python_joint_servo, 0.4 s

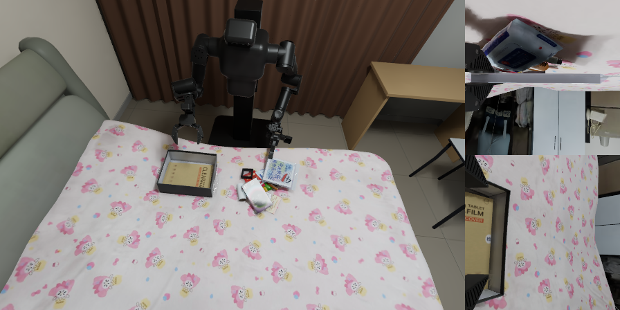R joints 4 -14 -8 -145 -34 83 -12, 474 -228 270, 78 13 -61, 16 -99 0, 108. L joints 39 15 -10 -98 103 -7 -32, 312 229 76, 98 -13 -14, 15 5 99, 13. Camera 1249 140 1185, -64 -10 -76, -16 99 0
right.servo_j([0.065, -0.239, -0.144, -2.539, -0.588, 1.440, -0.209])
right.gripper.move(0.108)
left.servo_j([0.686, 0.265, -0.176, -1.707, 1.796, -0.125, -0.551])
left.gripper.move(0.013)

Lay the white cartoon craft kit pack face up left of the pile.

left.servo_j([0.731, 0.312, -0.187, -1.807, 1.821, -0.162, -0.519])
left.gripper.move(0.000)
